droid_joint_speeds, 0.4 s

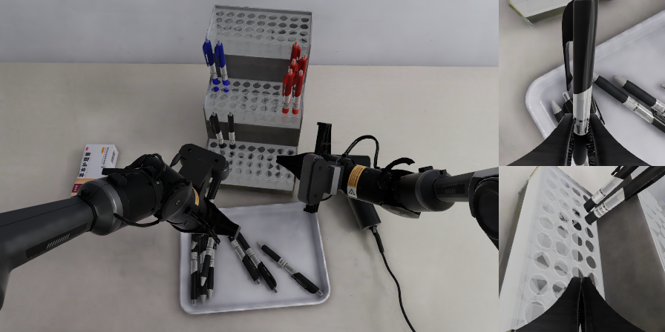R joints 14 127 -57 -57 -49 -24, 423 -33 75, 45 81 -38, 74 -11 66, 0. L joints -35 100 -54 3 34 -15, 291 109 87, 25 -12 -96, -39 -92 1, 10. Camera 12 5 718, 52 4 -85, 4 -100 -2

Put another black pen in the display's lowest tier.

[0.01, 0.00, 0.01, 0.03, -0.01, -0.05, 1.00, 0.31, -0.08, 0.31, 0.21, -0.91, 0.04, 1.00]
